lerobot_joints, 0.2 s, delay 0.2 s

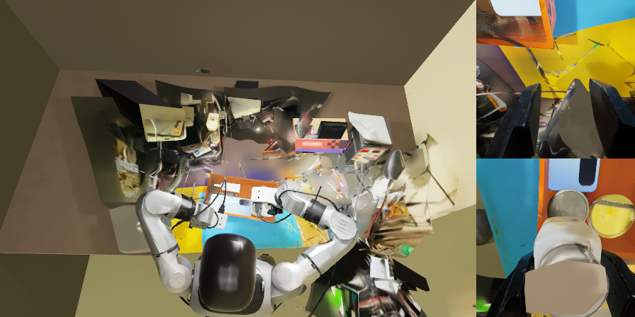R joints -86 -68 74 -23 46 57 50, 248 -110 128, -1 25 -97, 100 -6 -2, 45. L joints -121 48 -114 -42 -95 69 14, 215 136 100, 27 20 -94, -95 19 -24, 35. Camera -12 -14 1113, 40 2 -92, 5 -100 0
{"right_j1.pos": -85.9, "right_j2.pos": -67.6, "right_j3.pos": 74.1, "right_j4.pos": -23.4, "right_j5.pos": 46.5, "right_j6.pos": 56.8, "right_j7.pos": 50.3, "right_grip.pos": 55, "left_j1.pos": -120.8, "left_j2.pos": 47.6, "left_j3.pos": -114.4, "left_j4.pos": -42.1, "left_j5.pos": -95.4, "left_j6.pos": 69.3, "left_j7.pos": 14.4, "left_grip.pos": 42}

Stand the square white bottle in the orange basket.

{"right_j1.pos": -89.4, "right_j2.pos": -58.9, "right_j3.pos": 74.2, "right_j4.pos": -13.5, "right_j5.pos": 45.5, "right_j6.pos": 58.8, "right_j7.pos": 51.6, "right_grip.pos": 43, "left_j1.pos": -120.8, "left_j2.pos": 47.6, "left_j3.pos": -114.4, "left_j4.pos": -42.1, "left_j5.pos": -95.4, "left_j6.pos": 69.3, "left_j7.pos": 14.4, "left_grip.pos": 42}
